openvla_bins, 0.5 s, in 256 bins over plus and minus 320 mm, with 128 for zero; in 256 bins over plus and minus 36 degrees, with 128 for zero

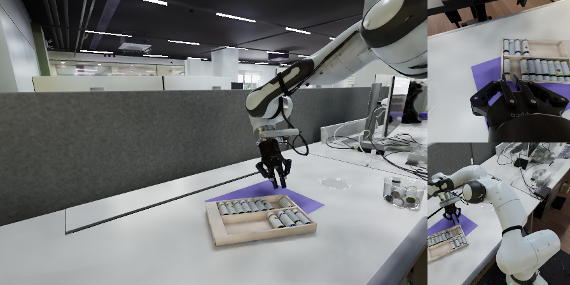R 231 149 737, 15 90 -40, -98 8 -18, 26. Camera 383, -3 -97 -23

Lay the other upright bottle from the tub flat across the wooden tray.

159 118 126 183 149 125 77
